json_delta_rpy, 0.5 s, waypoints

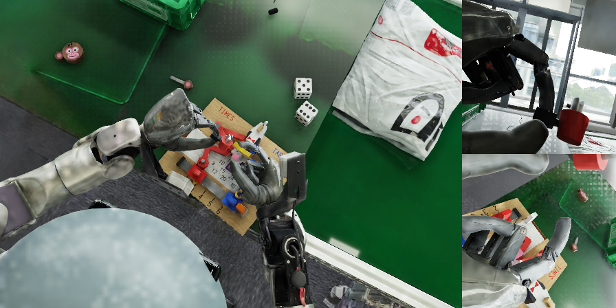R 383 14 208, -1 97 26, 88 13 -46, 43, tips 94 93 104, 39 152 136, 15 103 70, -4 109 76, -20 104 68. L 386 73 246, 48 -70 -52, -54 23 -81, 9, tips 90 -113 94, 40 -129 128, 15 -102 70, -3 -112 70, -17 -107 70. Camera 141 -94 1157, 24 13 -96, 47 -88 0

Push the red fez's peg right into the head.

{"right": {"position": {"x": 0.4, "y": -0.3, "z": 0.7}, "rotation": {"roll": -0.2, "pitch": -0.3, "yaw": 0.0}, "grip": 0.45, "thumb": {"thumb_x": -0.3, "thumb_y": 0.8, "thumb_z": 0.0}, "middle": {"middle_x": 0.0, "middle_y": 0.0, "middle_z": 0.1}}, "left": {"position": {"x": 0.0, "y": 0.0, "z": -15.0}, "rotation": {"roll": 2.2, "pitch": -2.5, "yaw": 0.5}, "grip": 0.00, "thumb": {"thumb_x": 0.1, "thumb_y": 0.1, "thumb_z": 0.0}, "index": {"index_x": 0.0, "index_y": -0.1, "index_z": 0.0}, "middle": {"middle_x": 0.0, "middle_y": 0.0, "middle_z": 0.1}}}
